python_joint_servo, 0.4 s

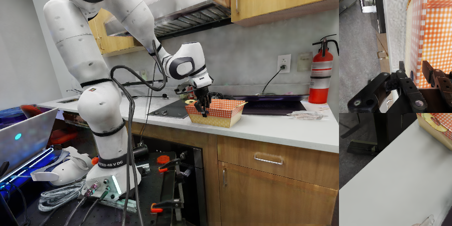R joints 13 -11 24 -153 16 156 59, 374 286 267, 15 19 -97, 56 79 24, 35. Camera 275 -532 527, -10 95 -28, 99 7 -12
arm.servo_j([0.235, -0.191, 0.426, -2.670, 0.272, 2.722, 1.036])
arm.gripper.move(0.035)

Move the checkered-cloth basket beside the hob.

arm.servo_j([0.232, -0.183, 0.440, -2.660, 0.288, 2.729, 1.033])
arm.gripper.move(0.040)
